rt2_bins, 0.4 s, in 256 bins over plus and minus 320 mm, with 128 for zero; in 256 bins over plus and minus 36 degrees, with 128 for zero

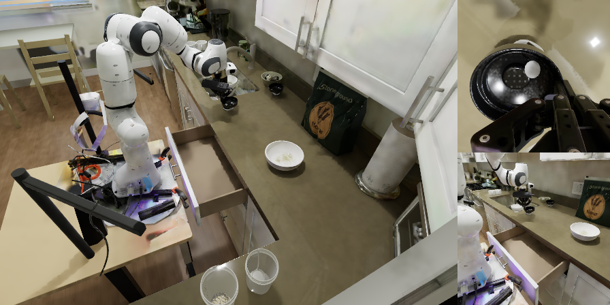R 510 268 275, 11 13 -99, -71 70 1, 4. Camera 69 -880 1013, 28 67 -69, 92 -39 0

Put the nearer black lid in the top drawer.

0 109 116 130 130 140 138 255
